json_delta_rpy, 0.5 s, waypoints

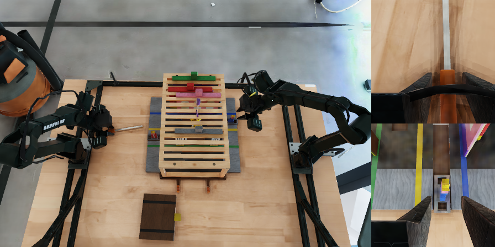R 179 -206 93, 0 58 -81, 100 1 1, 30. L 127 347 14, 9 -50 -86, -98 -18 0, 29. Camera -297 12 1047, 41 1 -91, 2 -100 0

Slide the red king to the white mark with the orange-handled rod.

{"right": {"position": {"x": -0.2, "y": 0.0, "z": -0.2}, "grip": 0.37}, "left": {"position": {"x": -0.2, "y": 0.4, "z": 0.1}, "rotation": {"roll": 0.2, "pitch": 0.1, "yaw": 0.0}, "grip": 0.00}}
